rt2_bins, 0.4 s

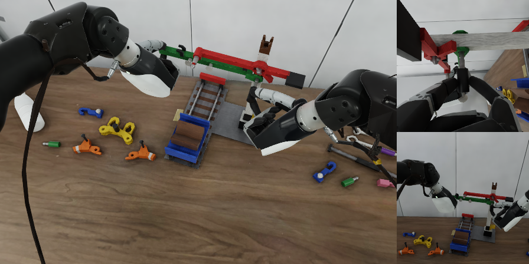R 545 -111 227, 67 74 -6, -6 -2 -100, 14, tips -7 139 176, -5 173 171, -12 129 110, -34 125 105, -51 127 109. L 649 91 227, 98 -14 -16, -16 -1 -99, 12, tips 50 142 167, 47 175 162, 41 132 105, 62 128 97, 78 128 96. Camera 170 -50 759, 46 6 -88, 12 -99 -1

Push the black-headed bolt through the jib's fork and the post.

0 131 127 127 128 128 128 255 128 128 128 128 128 128 128 128 128 128 128 128 128 128 128 128 128 128 128 128 128 255 128 128 128 128 128 128 128 128 128 128 128 128 128 128 128
